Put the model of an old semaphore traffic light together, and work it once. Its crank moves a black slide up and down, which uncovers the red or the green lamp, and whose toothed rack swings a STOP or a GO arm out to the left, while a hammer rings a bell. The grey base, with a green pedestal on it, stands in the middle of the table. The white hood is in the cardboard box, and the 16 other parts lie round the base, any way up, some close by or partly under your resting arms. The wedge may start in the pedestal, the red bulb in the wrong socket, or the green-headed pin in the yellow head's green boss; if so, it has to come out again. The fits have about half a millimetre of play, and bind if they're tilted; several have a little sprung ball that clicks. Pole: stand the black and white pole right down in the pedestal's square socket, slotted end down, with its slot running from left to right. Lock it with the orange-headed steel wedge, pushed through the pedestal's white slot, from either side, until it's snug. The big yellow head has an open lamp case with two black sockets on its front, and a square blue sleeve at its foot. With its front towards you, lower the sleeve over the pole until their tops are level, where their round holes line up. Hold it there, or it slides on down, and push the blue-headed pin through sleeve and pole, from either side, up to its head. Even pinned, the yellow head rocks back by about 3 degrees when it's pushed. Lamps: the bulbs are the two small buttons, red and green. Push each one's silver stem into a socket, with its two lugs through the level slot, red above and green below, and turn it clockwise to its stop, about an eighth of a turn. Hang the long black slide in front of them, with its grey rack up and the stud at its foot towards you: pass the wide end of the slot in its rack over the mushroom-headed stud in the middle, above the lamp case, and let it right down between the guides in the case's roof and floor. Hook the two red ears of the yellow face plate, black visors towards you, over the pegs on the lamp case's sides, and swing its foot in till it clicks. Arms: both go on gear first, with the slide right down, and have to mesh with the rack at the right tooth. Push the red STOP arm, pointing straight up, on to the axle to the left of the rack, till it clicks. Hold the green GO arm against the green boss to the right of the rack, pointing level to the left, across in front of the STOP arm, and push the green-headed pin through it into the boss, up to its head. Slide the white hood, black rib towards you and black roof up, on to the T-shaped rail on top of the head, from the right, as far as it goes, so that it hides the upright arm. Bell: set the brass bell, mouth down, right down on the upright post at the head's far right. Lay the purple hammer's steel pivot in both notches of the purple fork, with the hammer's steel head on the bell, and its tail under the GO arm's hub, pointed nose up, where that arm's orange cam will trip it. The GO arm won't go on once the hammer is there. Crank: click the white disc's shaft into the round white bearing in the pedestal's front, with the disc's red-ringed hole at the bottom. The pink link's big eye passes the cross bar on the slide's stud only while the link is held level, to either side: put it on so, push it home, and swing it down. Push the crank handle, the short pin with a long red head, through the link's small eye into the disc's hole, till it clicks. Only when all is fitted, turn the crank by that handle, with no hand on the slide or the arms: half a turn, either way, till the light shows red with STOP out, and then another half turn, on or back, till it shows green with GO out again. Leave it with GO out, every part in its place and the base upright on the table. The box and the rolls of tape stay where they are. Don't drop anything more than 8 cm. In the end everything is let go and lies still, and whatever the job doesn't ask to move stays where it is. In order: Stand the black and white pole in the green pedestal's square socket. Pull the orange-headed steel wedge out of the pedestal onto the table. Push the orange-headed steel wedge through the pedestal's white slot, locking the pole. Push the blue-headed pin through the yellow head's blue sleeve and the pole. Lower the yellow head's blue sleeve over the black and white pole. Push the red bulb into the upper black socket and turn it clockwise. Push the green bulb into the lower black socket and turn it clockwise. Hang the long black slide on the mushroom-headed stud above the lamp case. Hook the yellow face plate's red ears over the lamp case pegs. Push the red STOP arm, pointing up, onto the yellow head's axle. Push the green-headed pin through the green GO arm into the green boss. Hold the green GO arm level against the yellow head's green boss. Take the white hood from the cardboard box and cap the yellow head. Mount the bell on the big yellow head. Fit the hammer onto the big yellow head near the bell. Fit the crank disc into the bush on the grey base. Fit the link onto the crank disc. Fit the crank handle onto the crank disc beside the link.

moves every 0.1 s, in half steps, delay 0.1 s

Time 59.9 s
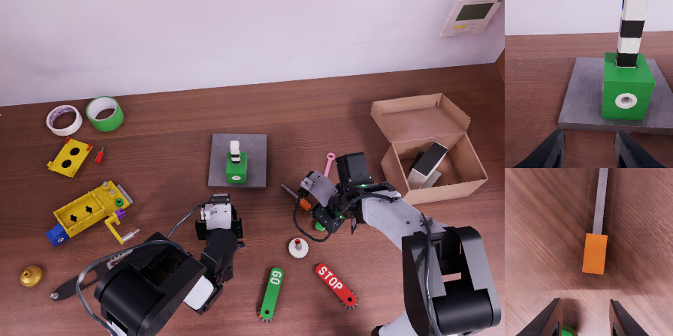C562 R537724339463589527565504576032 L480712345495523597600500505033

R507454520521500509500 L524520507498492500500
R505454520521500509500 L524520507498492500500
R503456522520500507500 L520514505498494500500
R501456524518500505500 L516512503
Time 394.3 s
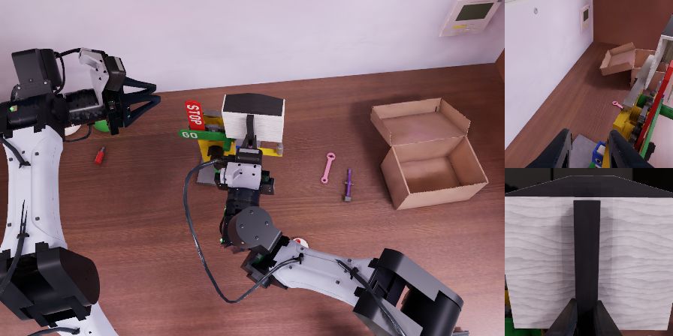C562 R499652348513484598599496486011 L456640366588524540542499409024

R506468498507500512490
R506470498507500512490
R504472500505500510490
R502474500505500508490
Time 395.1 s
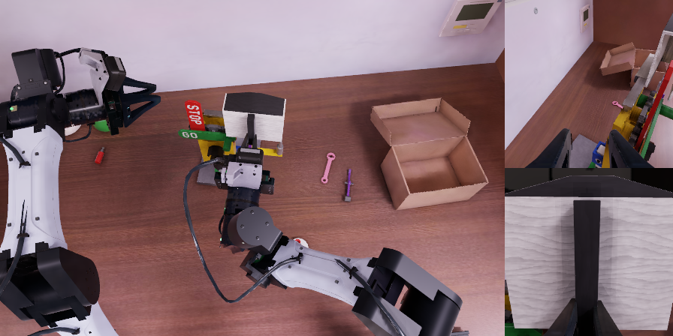C562 R499649348514482597599501486011 L456640366588524540542499409024

R500494500
hold
hold
R498500500
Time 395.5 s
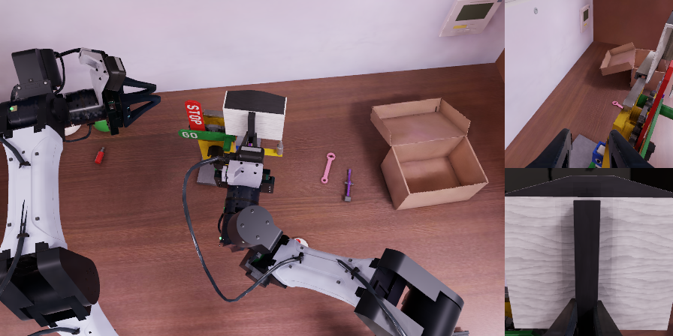C562 R499648348514482597599502486011 L456640366588524540542499409024

hold
R496500500
R496502500
R494502500
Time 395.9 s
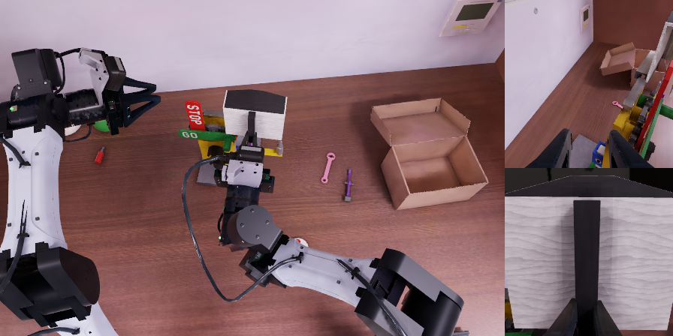C562 R499647348515482597599503485011 L456640366588524540542499409024

R494502500
R494504500
R494506500
R494506500
R494506500
R494506500
R494506500
R496506500
R496506502
R496506502
R496506502
R496506502
R496506502
R498506502
R498504500
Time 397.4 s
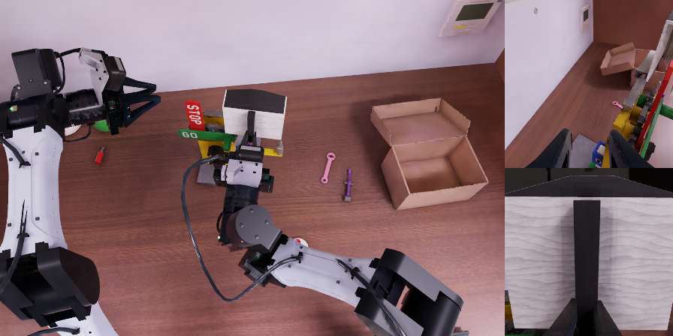C562 R499647348515482597599503485011 L456640366588524540542499409024

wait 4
R498502500
R498504500500500498490
R498504498
R498502498500500496490
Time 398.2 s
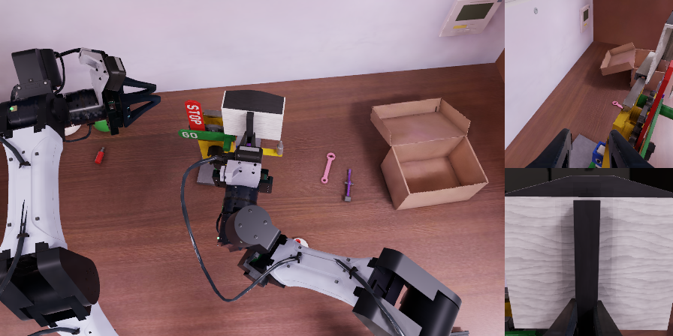C562 R499648348515482597599502485011 L456640366588524540542499409024

hold
hold
hold
hold
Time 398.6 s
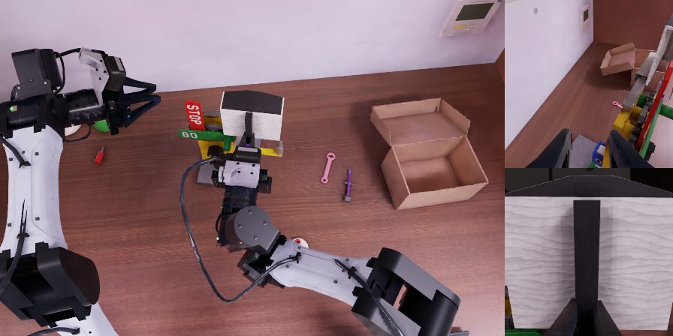C562 R498648348514481597599501486011 L456640366588524540542499409024

hold
R498502500
hold
hold
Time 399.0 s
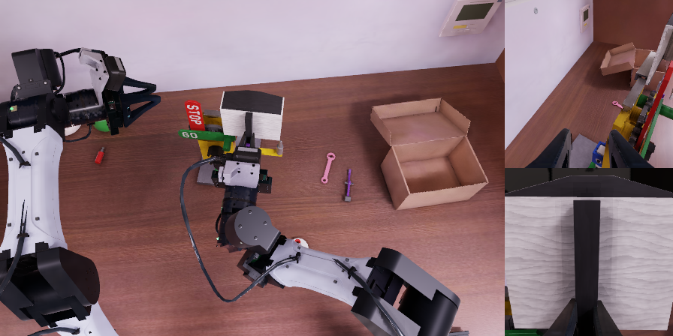C562 R498648348514481597599501485011 L456640366588524540542499409024

R498500500
hold
R496500500
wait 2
R496500502
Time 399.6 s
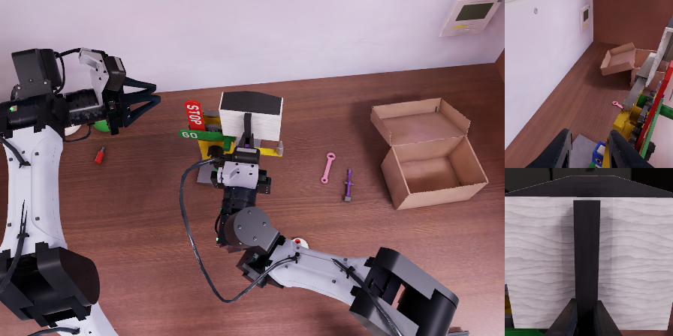C562 R498648348514481597599501486011 L456640366588524540542499409024

R496500502
R494498502
R496500502
R496500500
hold
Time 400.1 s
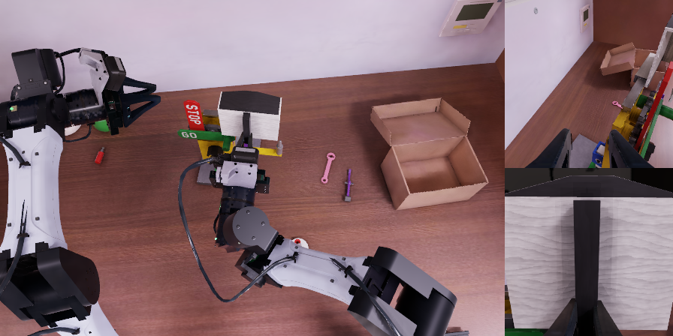C562 R497648348514481597599501486011 L456640366588524540542499409024

hold
hold
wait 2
R498500502
R494500502
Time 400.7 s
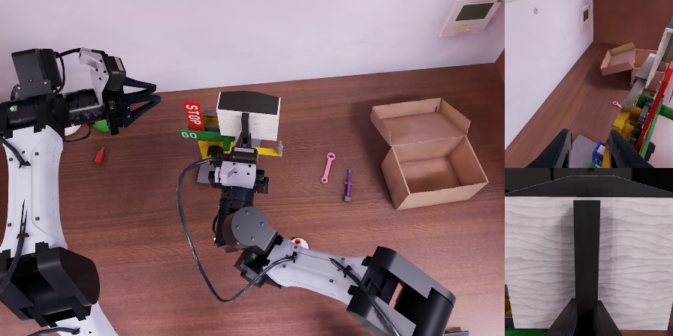C562 R497648348514481597599501486011 L456640366588524540542499409024

R490498501
R490498501498500498490
R488498503
R486498503
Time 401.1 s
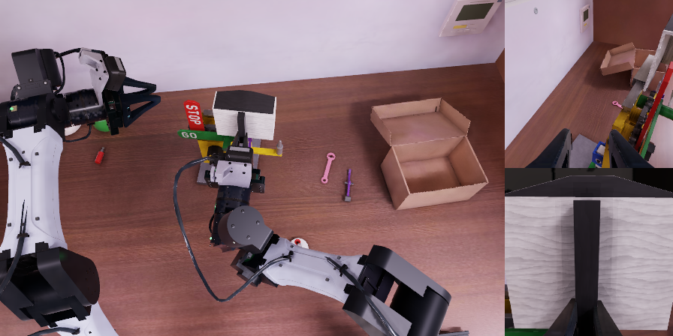C562 R495648348514482597599500486011 L456640366588524540542499409024

R490498501
R496498502
hold
hold
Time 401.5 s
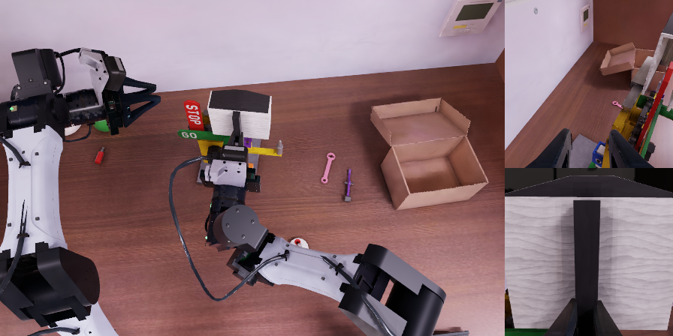C562 R493648349513482597599500486011 L456640366588524540542499409024

hold
R500498502
R496500502
R492500502
R490500501
R484500503
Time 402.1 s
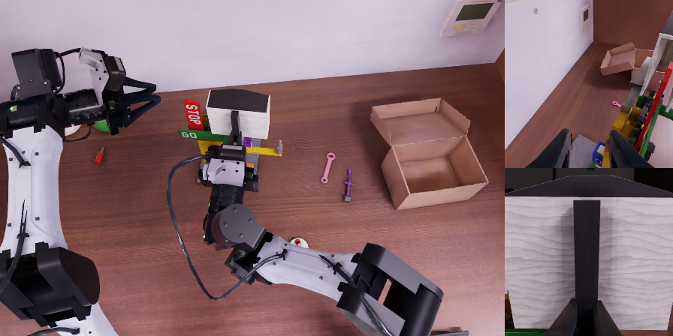C562 R492648349514482597599500486011 L456640366588524540542499409024

R480498505
R474498504
R472498506498500498490
R470498506
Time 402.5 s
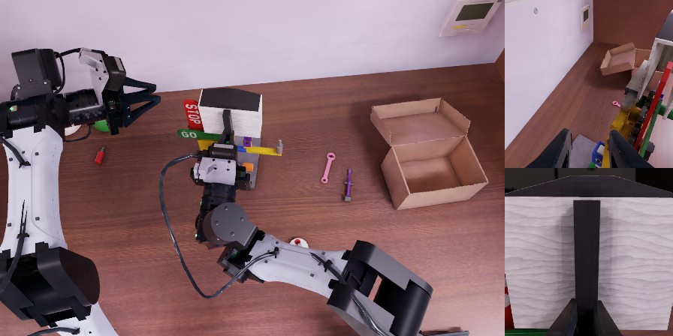C562 R488648350514482597599499486011 L456640366588524540542499409024

R471498508
R471498508
R476498507498500500490
R480498505
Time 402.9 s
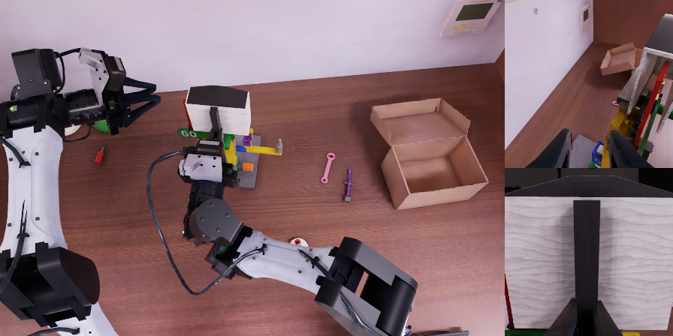C562 R483647351514483598599498486012 L456640366588524540542499409024

R484498505
R484498505
R482498505500498500490
R486498503
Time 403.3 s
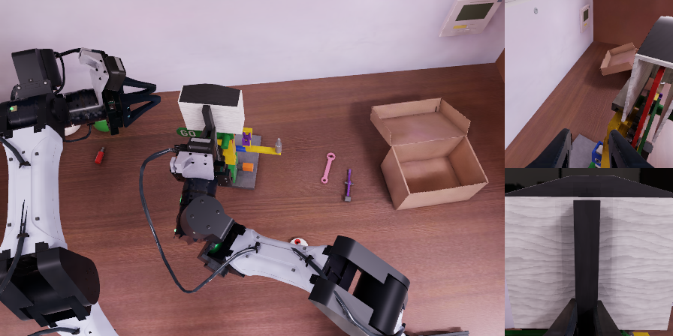C562 R480647352514484598599498485012 L456640366588524540542499409024

R486498503
R486498503
R490498501
R494498502
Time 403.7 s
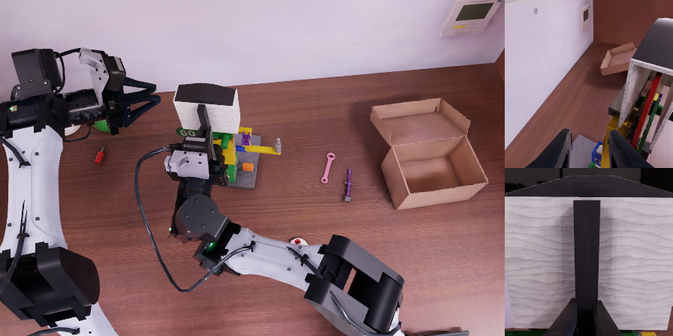C562 R479647352514484598599498485012 L456640366588524540542499409024

R494498502
R494498502
R494498502
R496498500
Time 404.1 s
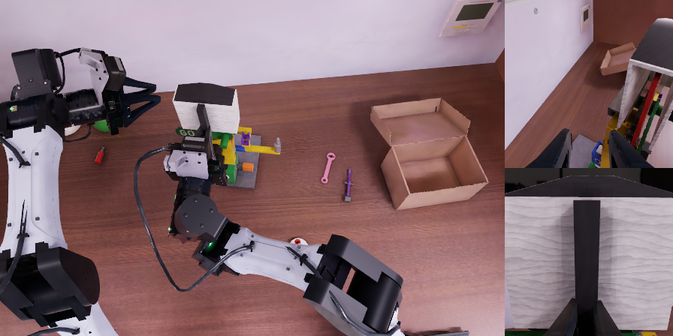C562 R478647352514484598599498485012 L456640366588524540542499409024

R496498500
R496498500
R496498500
R496498500
R496498500
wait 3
R498498500500498500514 L492514504490494501508
R498500500500498500513 L485526509480486501508
R500500500500500500510 L471556514456472503500
R508502500 L457582519436458502500
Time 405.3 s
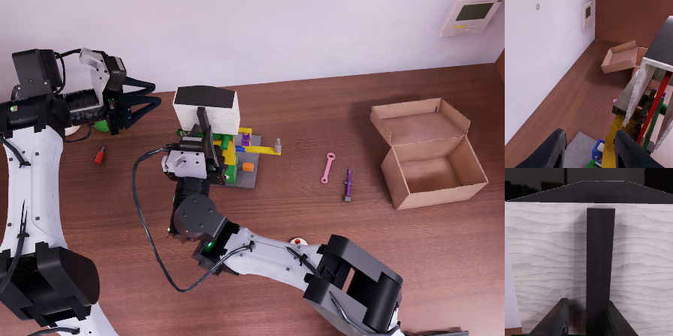C562 R477647352512483598599497487024 L455642366587527542544495411032

R510502501 L445598519426448503500
R510502501 L439608514420440503500
R508504495 L433608508420436503500
R509504491 L430606500420432503500
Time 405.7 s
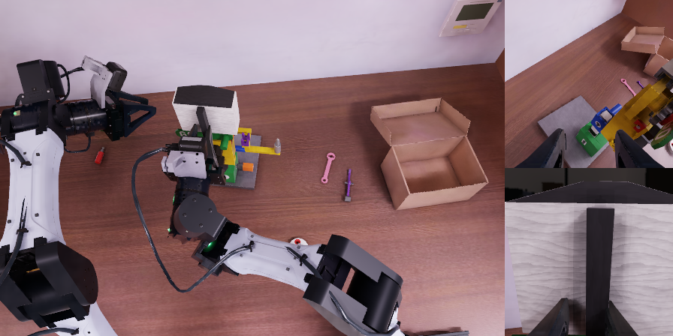C562 R477647352512483598599497488024 L447659369573547549566465434032

R505506478 L426602491422428503500
R504510468 L423602485424426503500
R503516454 L421600477428422504500
R501524446494504494500 L418598471432420506500
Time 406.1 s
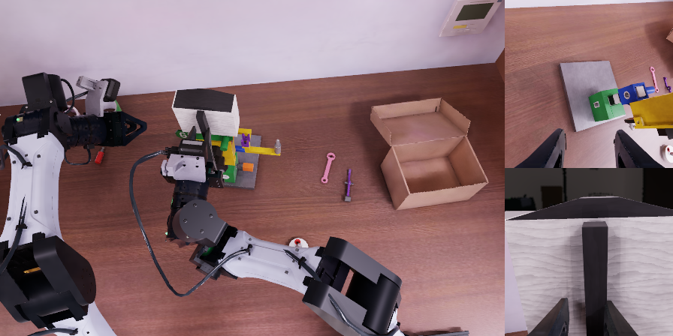C562 R477645348513482598599503487024 L437674368555568549583449477032

R522534443493502490500 L416594463433416508500
R547536449491500489500 L412584459437414510500
R598534464490498493500 L411580448441412512500
R634516472492496502500 L409578442443410517500
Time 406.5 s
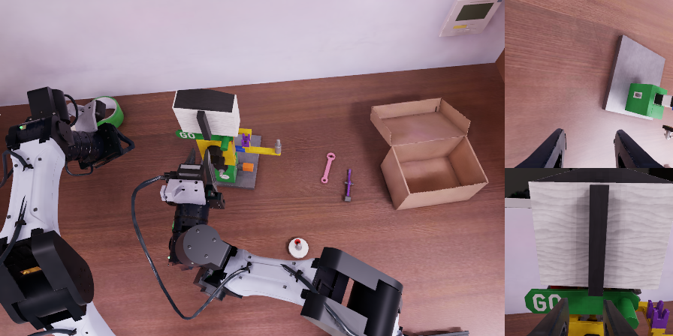C562 R479653340508486599599493490024 L426689363534585541584453527032

R650508475493490512500 L410574432447408519500
R649512483495488516500 L408568428450408523500
R645522485495484518500 L407560420454406527500
R637528482493482516500 L405552416458404531500
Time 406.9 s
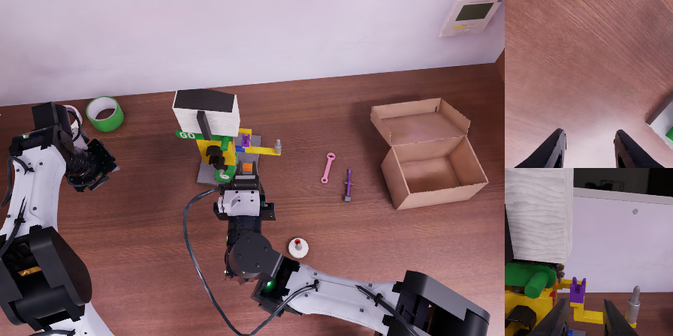C562 R503655336503491600600492496024 L414701353512596526567473569032

R631530482493480514500 L405544408462404536500
R625528480495480514500 L406536404465404540500
R595528484495482512500 L406526400471406546500
R567526486497482510500 L408520398475406553500
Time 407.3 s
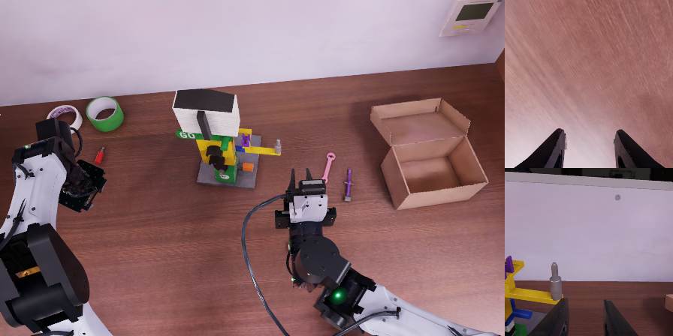C562 R526658333497495600600497503024 L403709341489599506532497595032

R531524492498486506500 L410510394478408559500
R512526495496492502500 L410502394482410563500
R504526496496496500500 L410490392486412571500
R510526499 L412480392489416575500
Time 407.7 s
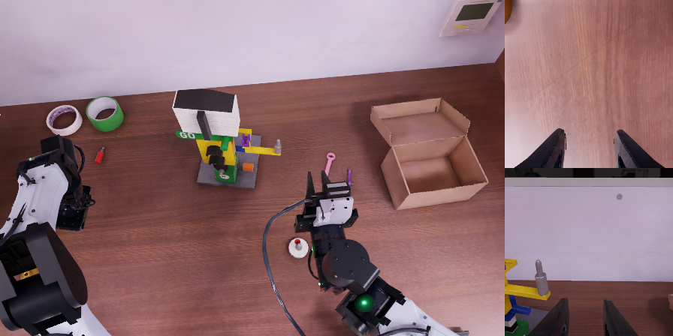C562 R528658333490495599600500510024 L391713326466593485489511599032

R514526499 L416480395493426576500
R516526499 L418480401497436574500
R514516499 L427488423498454560500
R510506499 L437496446501470546500
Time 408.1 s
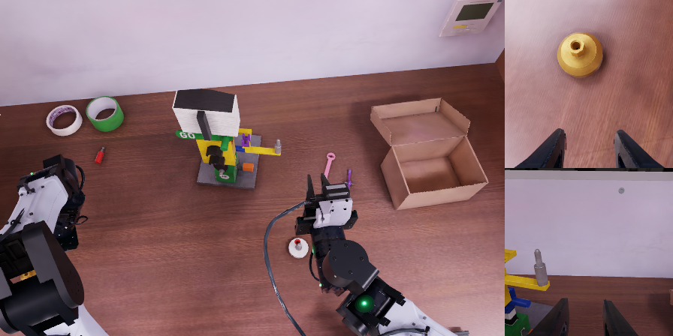C562 R529661333490496599600499510024 L381714312448578467454507588032

R506500498 L458494467500486530500
R504502500 L475492476495492518500
L485488485495496514500
L489488489497498512500
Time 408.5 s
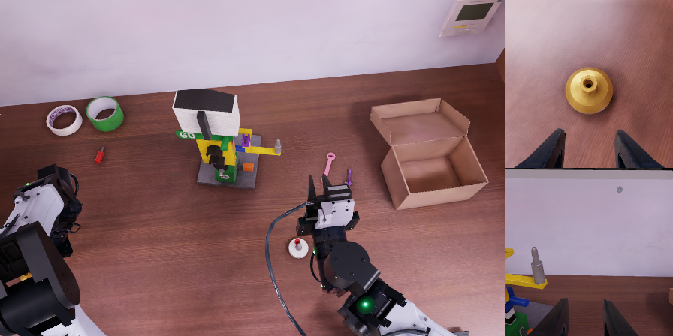C562 R529661332491496599600500509024 L377715309443574465449502586032

L489490489497498510500
L491490489497498510500
L493492492498498508500
L494492494498498506500
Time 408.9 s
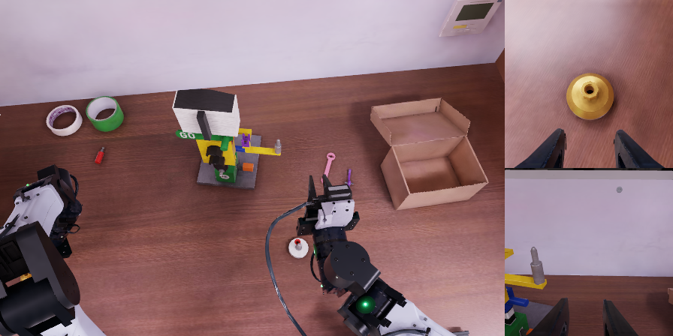C562 R529661332491496599600500509024 L376714308441572464448501586032

L496494498
hold
hold
hold
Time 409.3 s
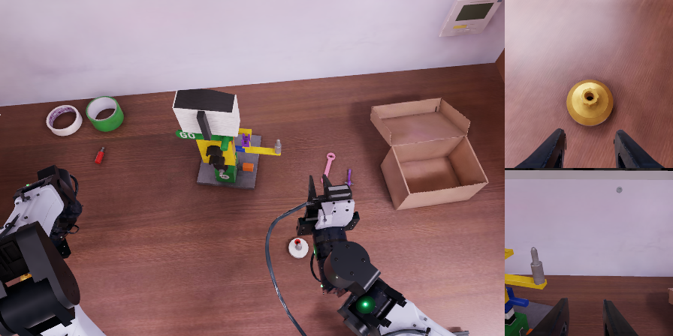C562 R529661332491496599600500509024 L376713308440571463448500585032

hold
L492508496
L483516489502502500500
L475526482
L477530477494504496500
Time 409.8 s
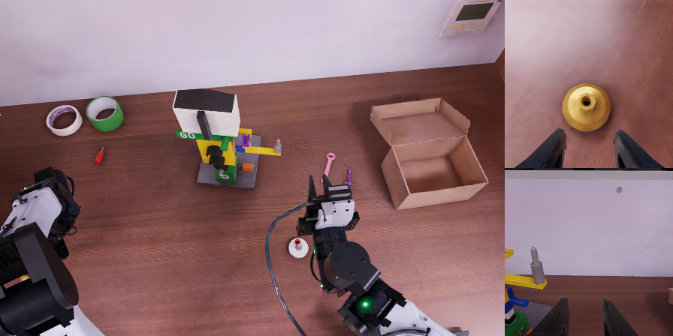C562 R529661332491496599600500509024 L373715307439571464446496584032

L487522483492506496500
L497514490492506496500
L502510496492506496500
L502508498494506498500
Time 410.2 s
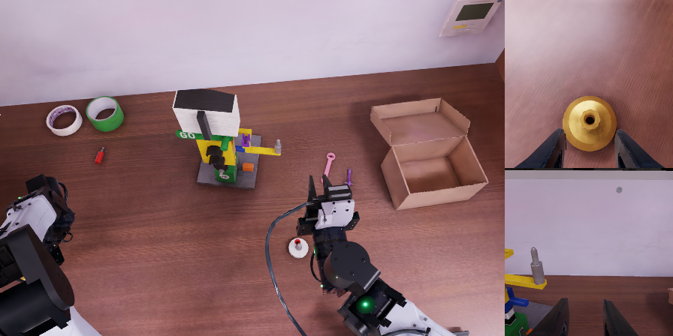C562 R529661332491496599600500509024 L371717305440571464447498585032

L502508498496504498500
L502508498496504498500
L502506500496504498500
L502506500
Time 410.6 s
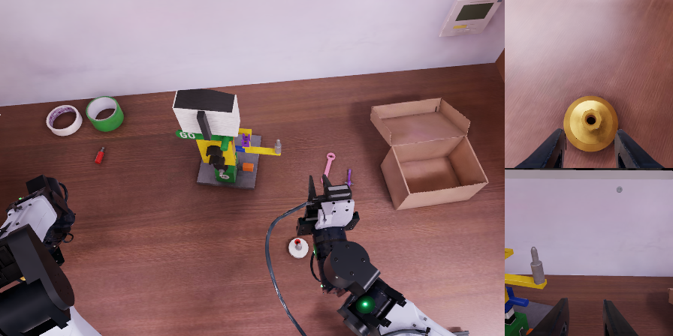C562 R529661332491496599600500509024 L371717305440571464448499585032

L502504500
L496510498
L492514496
L489518491
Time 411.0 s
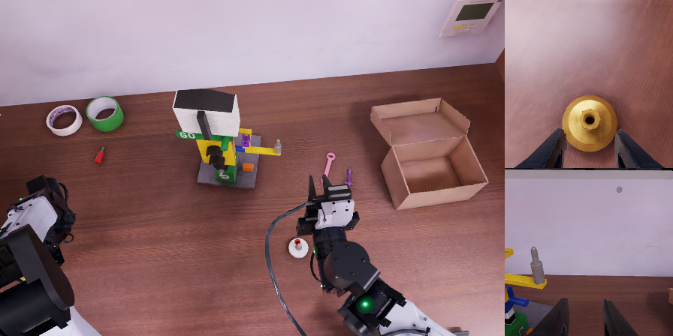C562 R529661332491496599600500509024 L371718305439571465449498586032

L489520487
L489522487
L491522487
L491524487494500496500
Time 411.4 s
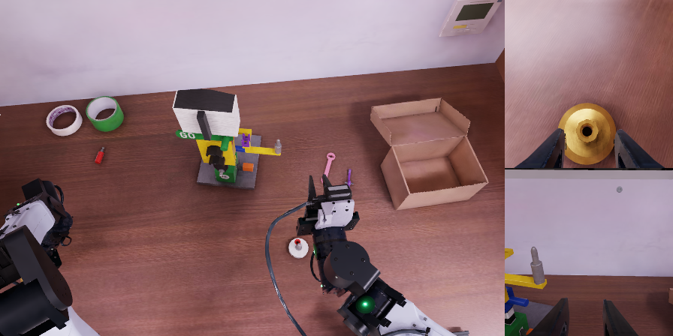C562 R529661332491496599600500509024 L368719304439571466449497586032

L491526487494500496500
L493526490494500496500
L499522490494500496500
L500518492494500496500
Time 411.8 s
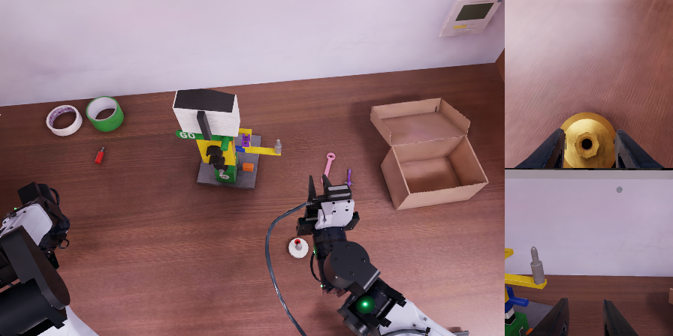C562 R529661332491496599600500509024 L367721303439571465449498586032

L500516494
L500516496
L500516496
L500512498
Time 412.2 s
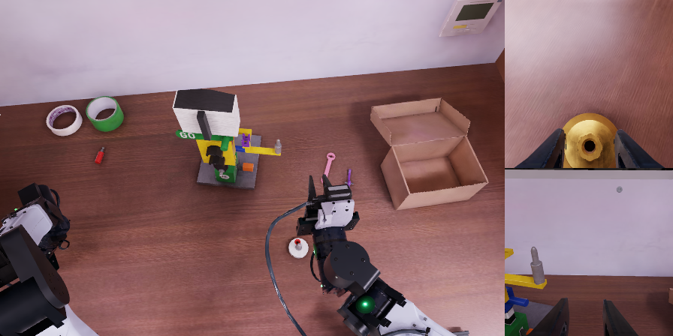C562 R529661332491496599600500509024 L367722302439571464449500586032

L500504500
hold
hold
L500500502502500500468
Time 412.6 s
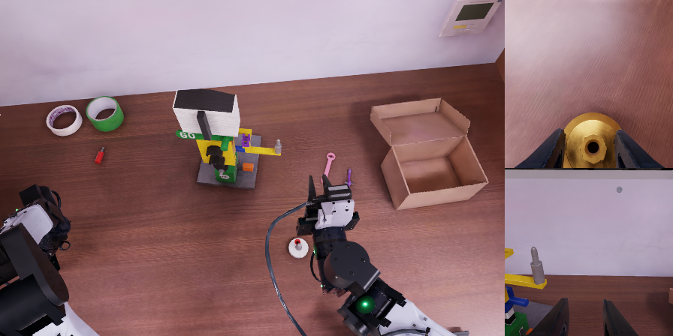C562 R529661332491496599600500509024 L367723302440571463449501586032

L500500502502500500468
L502500502502500500484
L502502500502500500484
L502502502502500500484
L502502500
L502500500
L502502500
hold
L502496500
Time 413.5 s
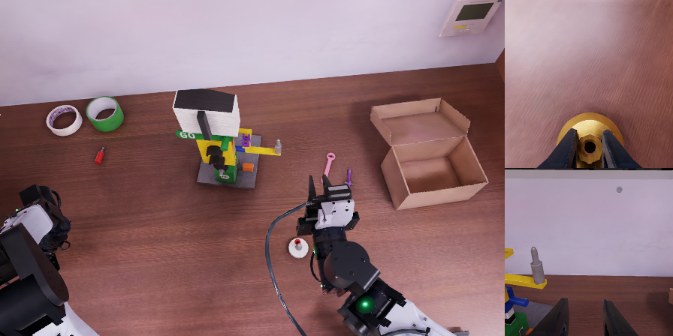C562 R529661332491496599600500509024 L367723302439570464449500586016

L502490500
L502472500
L502456500
L507434512504504498490
L506414530508508502490
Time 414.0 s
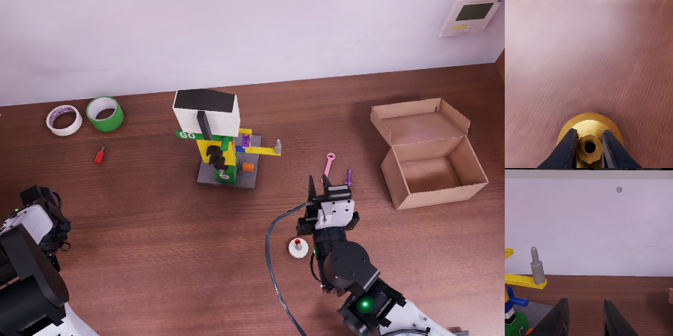C562 R529661332491496599600500509024 L369722300442572461449505586016

L520400567512520505490
L538398593512534505490
L563400610510548501490
L577402613508554496490
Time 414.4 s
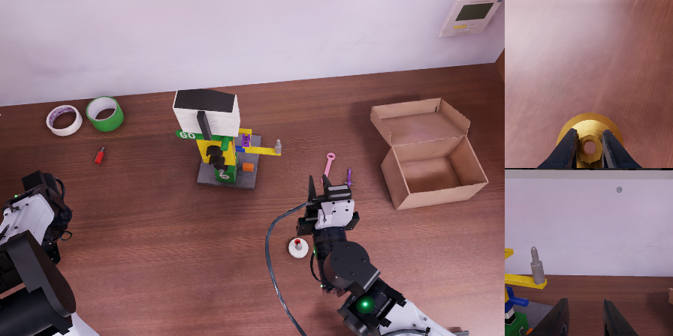C562 R529661332491496599600500509024 L375711310439574471461504592016

L590400606506556496490
L598400600506558496490
L605400589506558496490
L609400581506558496490
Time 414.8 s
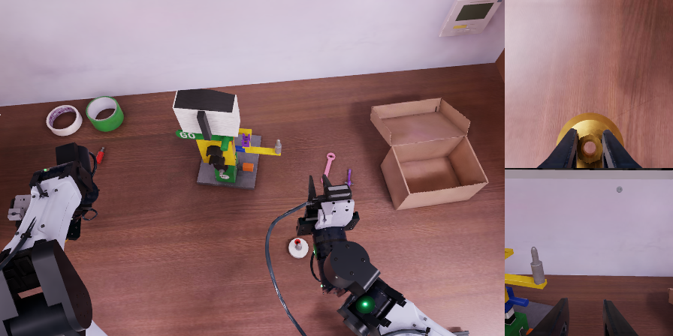C562 R529661332491496599600500509024 L392701325437577491491505599016

L616398569506558496490
L621396560506560496490
L625396546506560494490
L628394538506560494490
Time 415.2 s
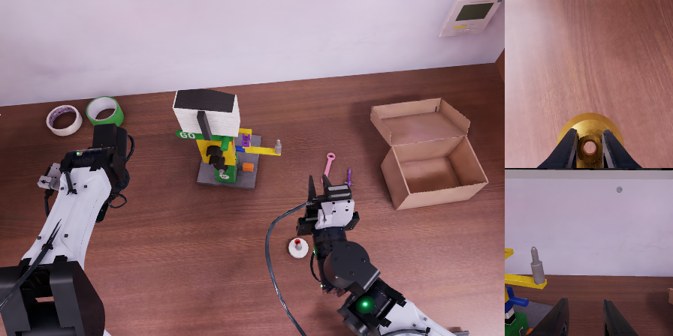C562 R529661332491496599600500509024 L412690334440580509523506597016

L631394524506562494490
L633396514508562495490
L632396498506564496490
L631394488506564496490
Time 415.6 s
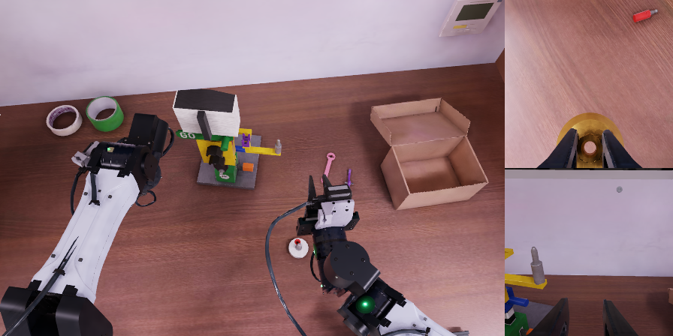C562 R529661332491496599600500509024 L434679337450582527553505584016

L628394476506564494490
L626396466508566495490
L621396451508566495490
L618398439506568494490
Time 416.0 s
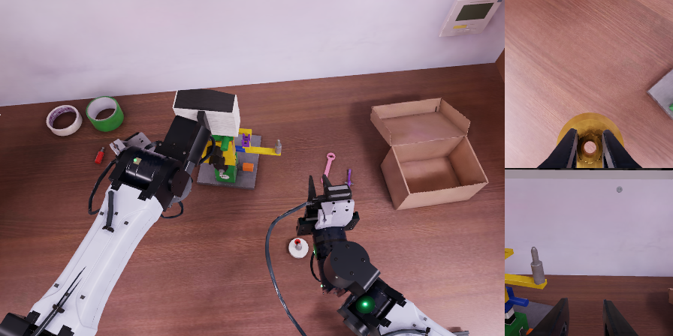C562 R529661332491496599600500509024 L455667331464584541579504561016

L609398427506570494490
L603400418506570492490
L595406424508570493490
L592412434509568491490
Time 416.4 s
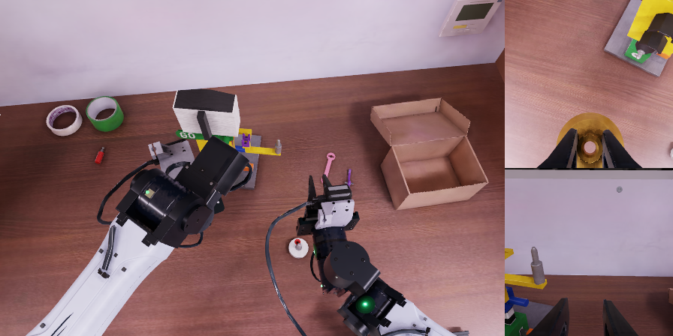C562 R529661332491496599600500509024 L474656320484585551596502528016

L587432481508560493490
L587448523510554493490
L590464568514552493490
L595478588514552497490
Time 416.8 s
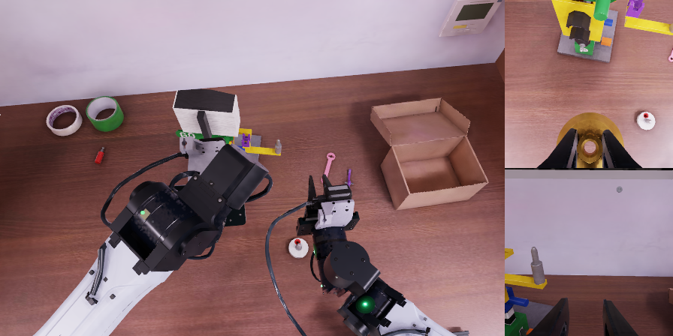C562 R529661332491496599600500509024 L487648320502582557600495503016

L590480598516552499490
L584476601520552499490
L578474601524552501490
L574472601528552502490
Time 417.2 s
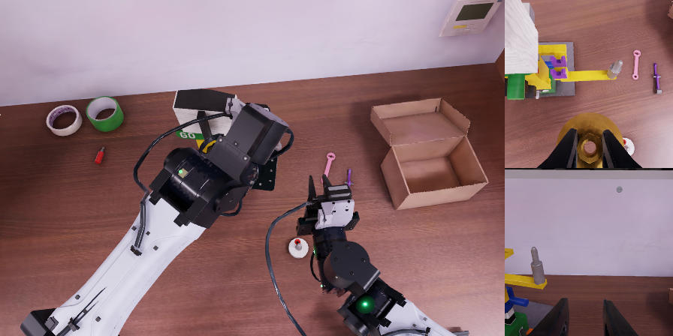C562 R529661332491496599600500509024 L504649341520576562597494477016

L557486580524544501490
L543500557520536503490
L524506526514526503490
L514516505506518502490
